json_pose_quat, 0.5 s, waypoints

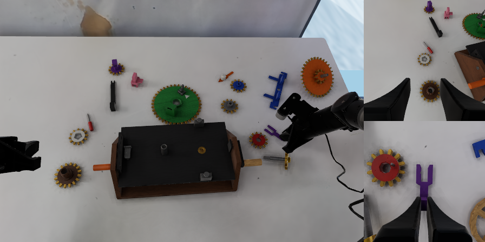R 357 -316 24, 23 25 -94, 73 -68 0, 7. L 243 312 200, 65 -15 -75, -22 -98 0, 41. Camera 2 4 683, 52 -3 -85, -2 -100 2
{"right": {"position": [0.357, -0.316, 0.024], "rotation": [0.068, -0.903, -0.394, -0.159], "gripper": 0.007}, "left": {"position": [0.243, 0.312, 0.200], "rotation": [0.040, 0.929, -0.103, 0.354], "gripper": 0.041}}

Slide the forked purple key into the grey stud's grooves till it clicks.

{"right": {"position": [0.356, -0.316, 0.057], "rotation": [0.068, -0.903, -0.393, -0.158], "gripper": 0.000}, "left": {"gripper": 0.042}}
